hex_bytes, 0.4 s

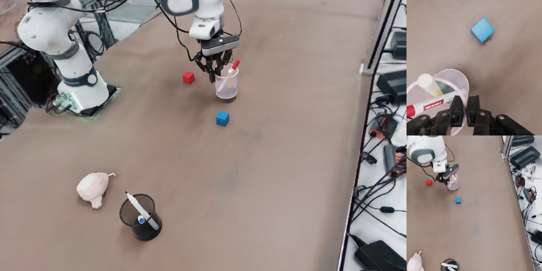R -31 638 858, -1 100 -3, -93 -2 -37, 4. Camera 744, -9 74 67, 99 12 0

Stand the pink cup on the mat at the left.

7FF80B8F4808805808FE4
